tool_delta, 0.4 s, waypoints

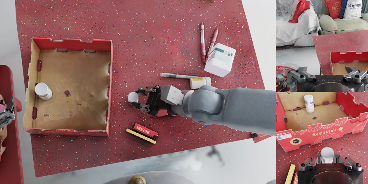R -16 1237 290, -67 70 24, 34 0 94, 33. L -385 1038 251, 5 56 82, 100 0 -6, 101. Camera 1279, 0 97 24, 100 0 0

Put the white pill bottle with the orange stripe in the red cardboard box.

R570500452499499500486
